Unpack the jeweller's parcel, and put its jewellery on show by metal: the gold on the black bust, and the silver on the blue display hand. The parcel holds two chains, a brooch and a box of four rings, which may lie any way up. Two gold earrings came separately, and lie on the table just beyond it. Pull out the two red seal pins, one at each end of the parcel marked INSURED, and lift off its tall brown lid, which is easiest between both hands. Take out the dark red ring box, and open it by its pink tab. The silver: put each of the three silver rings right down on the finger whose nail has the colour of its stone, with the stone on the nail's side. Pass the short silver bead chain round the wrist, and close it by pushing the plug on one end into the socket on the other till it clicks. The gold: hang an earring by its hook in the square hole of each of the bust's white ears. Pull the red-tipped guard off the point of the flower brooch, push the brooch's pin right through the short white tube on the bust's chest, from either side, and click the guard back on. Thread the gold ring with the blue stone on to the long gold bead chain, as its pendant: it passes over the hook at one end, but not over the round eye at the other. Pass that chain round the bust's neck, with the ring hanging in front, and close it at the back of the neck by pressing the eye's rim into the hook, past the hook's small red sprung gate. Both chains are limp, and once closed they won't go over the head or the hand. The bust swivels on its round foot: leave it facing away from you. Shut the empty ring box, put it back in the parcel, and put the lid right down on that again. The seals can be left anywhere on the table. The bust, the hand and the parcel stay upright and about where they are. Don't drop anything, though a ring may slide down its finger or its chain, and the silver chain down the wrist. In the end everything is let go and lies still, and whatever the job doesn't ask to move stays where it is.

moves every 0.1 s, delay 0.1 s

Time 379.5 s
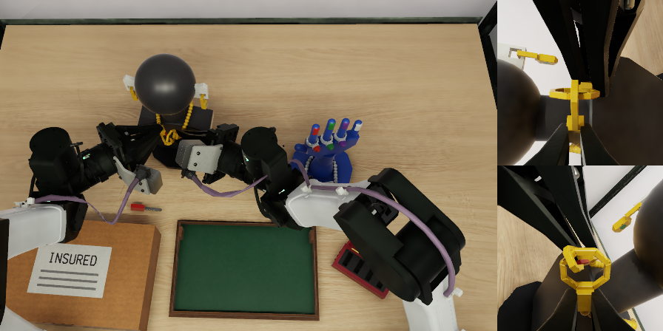C566 R470683349414516549526431567010 L463682350577518561499596473010

hold
hold
hold
hold
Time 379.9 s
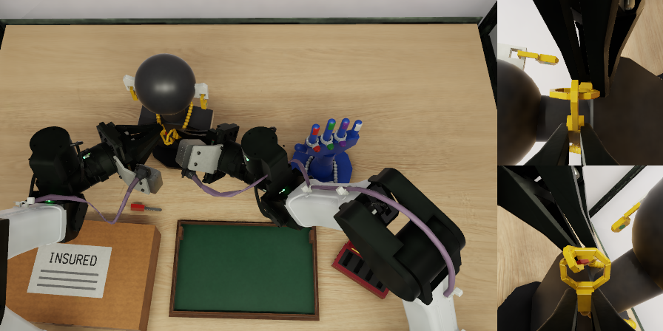C566 R470683350414515549526431567010 L464682350577518561498596473010

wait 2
R501506500 L500505500
R501511500 L500510499
R501515499 L500515499
R500517498 L499517498
R500516497 L499516496
R499512496 L499512495
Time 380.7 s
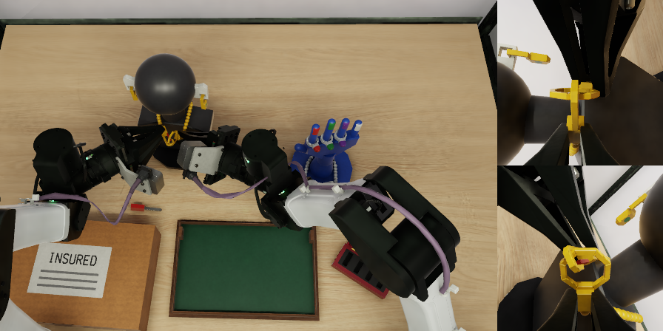C566 R471686350415515550527431567010 L464685351578518560498596474010

R499513496 L499513494
R499515495 L498515494
R499517495 L498518493
R499519494 L497519493
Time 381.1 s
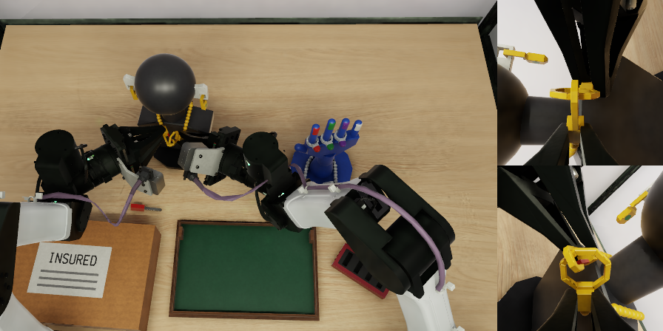C566 R471687350415513551528430565010 L464685352578516560499597477010

R499518494498499498490 L497519493496498501490
R499518494497499498490 L497519492495498501490
R498518494496499497490 L497518492494498501490
R498518494496499497490 L497518493494498501490
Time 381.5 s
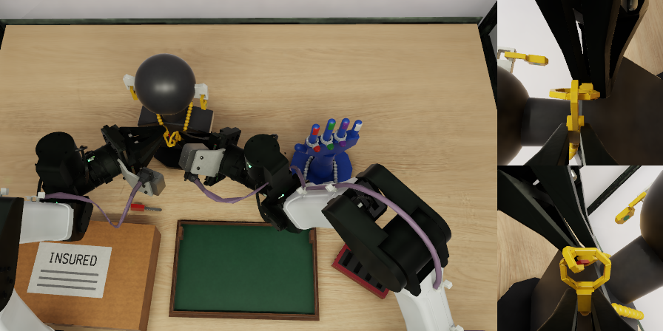C566 R471687350415511551529429564010 L464685352579514560499598478010

R498518494496499497490 L496518493494498501490
R499518494496499497490 L496518493494498501490
R499518494496499497490 L497517493494498501490
R500517495496499496490 L499512494496499500490
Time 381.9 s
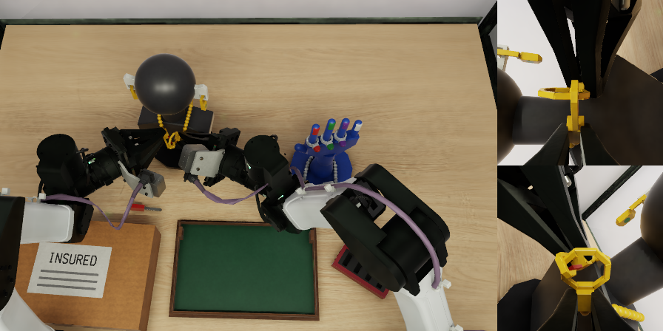C566 R470687350414511551529429564010 L464687351578516561499597477010

R500517497496499496490 L500509495496500500490
R501514498496499497490 L500507497497501500490
R501512499496500497490 L500505498
R501507500497500498490
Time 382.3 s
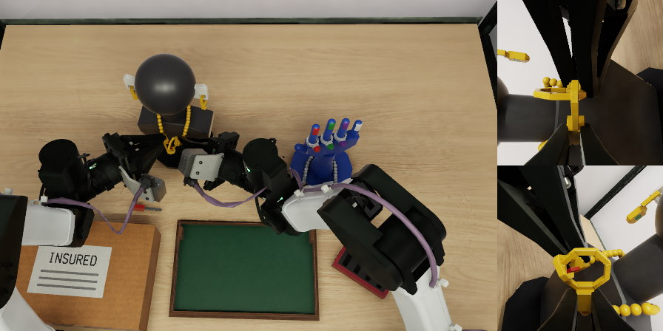C566 R470691349414514549526430566010 L464691349577519561498596472010

R501502501 L500496501
R500492503 L500492502
R500491503 L500492502503500499491
R500491503502501502490 L500492502503500499491
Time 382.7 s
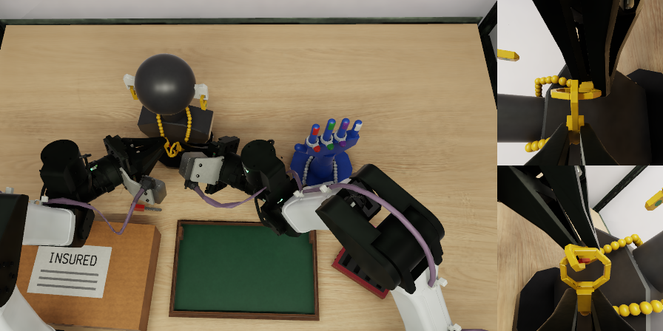C566 R470693348414518548525431568010 L464692349577520561498596471010

R500491503 L500492502503500499491
R500491503 L500492502
R500491503 L501493502
R500491502 L500493502
R500491502 L500493502
R500491502 L500493501
R500492502 L500495501
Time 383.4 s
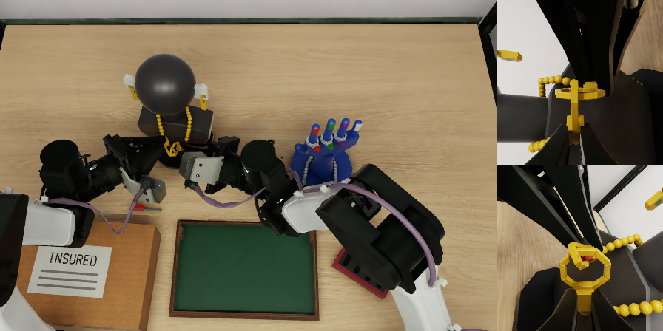C566 R470693348414518548525432569010 L464690349577518561498596473010

R500492502 L500498500
R501492503
R501492504
R501492504
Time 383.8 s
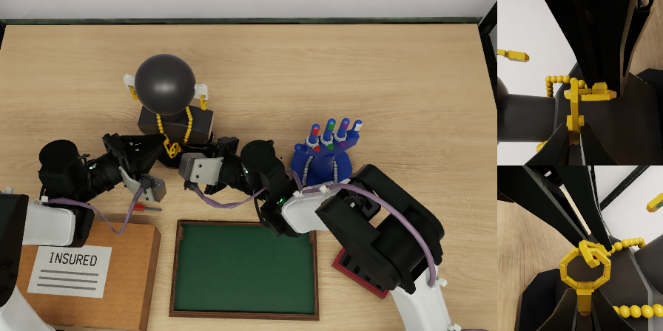C566 R470693348414518548524432569010 L464690350577517561499597474010

R501492504
R501493503502501501520 L500501500499501501519
R501493503502501501520 L500501500499501501519
R501493503502501501518 L500501500499501500517
R501493503 L500502499
R500493503 L500503498
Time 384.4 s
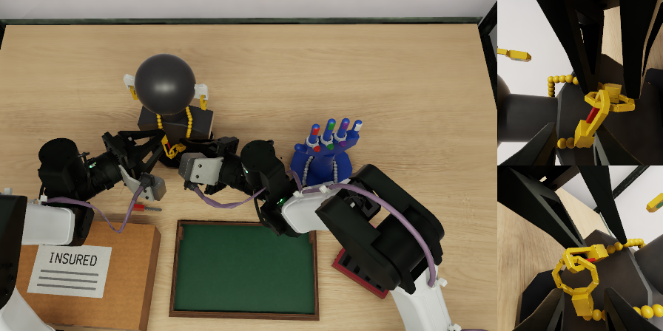C566 R470693348414518548524432569029 L464689350577518561499596474028

R500493503 L501503499
R500495502 L501503499
R500496502 L500503499
R501497502 L500503499
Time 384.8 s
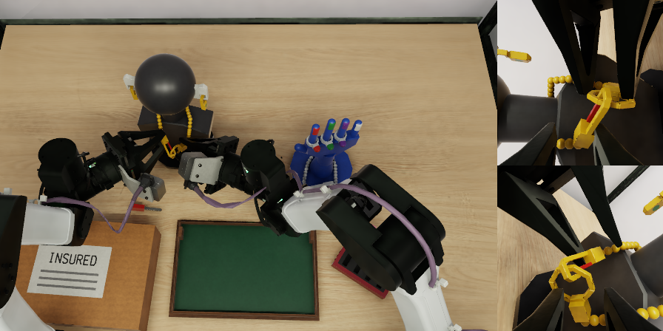C566 R470692348414517548525431568029 L464689350577517561499596474028

R507497499 L495501495
R513497495 L489500491
R519495491 L484497487
R522497487 L483494483
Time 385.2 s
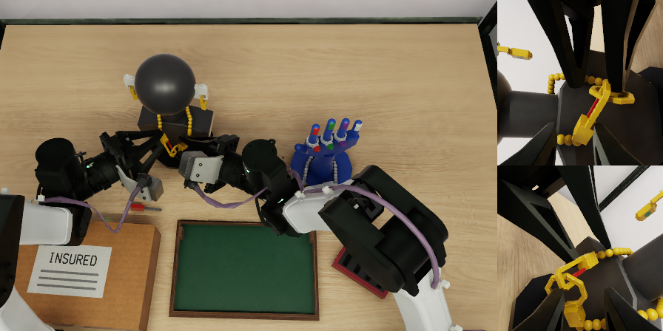C566 R471689347414514548526431567029 L461689349577517561499596474028

R521500490 L488493482
R523498490 L487490480
R526497487 L484490477
R522501488497499498500 L487495480497501501500
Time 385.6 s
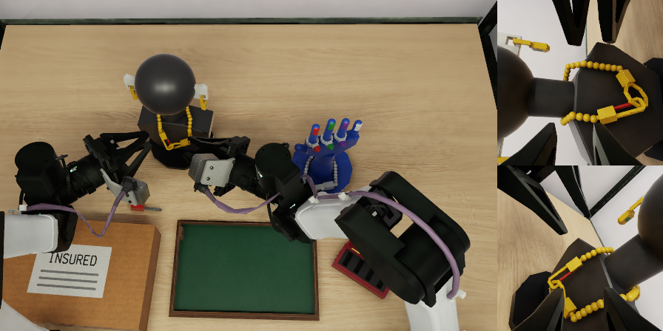C566 R476685344414513549527430566029 L457684346577516562499597476028

R515504492498499498500 L494500485497501501500
R507511496497499498500 L502509489495502501500
R505520496496499496500 L503514491494502500500
R505521496496499496500 L503512492495501500500
